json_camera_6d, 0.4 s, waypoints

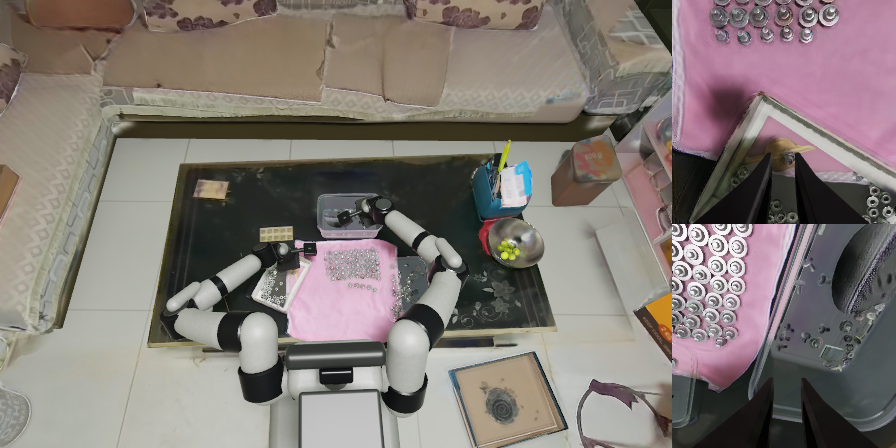R 109 -9 1411, -4 39 92, -34 -87 36, 19. L -137 142 1383, 33 41 85, 11 88 -47, 16. Camera 1345, 1 -49 -87
{"right": {"position": [0.109, -0.009, 1.411], "rotation": [-0.939, 0.302, -0.166, -0.343, -0.869, 0.357], "gripper": 0.019}, "left": {"position": [-0.137, 0.142, 1.383], "rotation": [0.939, -0.247, -0.239, 0.112, 0.877, -0.467], "gripper": 0.016}}

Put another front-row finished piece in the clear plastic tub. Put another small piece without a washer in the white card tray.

{"right": {"position": [0.133, 0.137, 1.360], "rotation": [-0.793, 0.538, -0.285, -0.608, -0.723, 0.327], "gripper": 0.020}, "left": {"position": [-0.070, 0.145, 1.375], "rotation": [0.938, -0.246, -0.243, 0.104, 0.870, -0.481], "gripper": 0.017}}
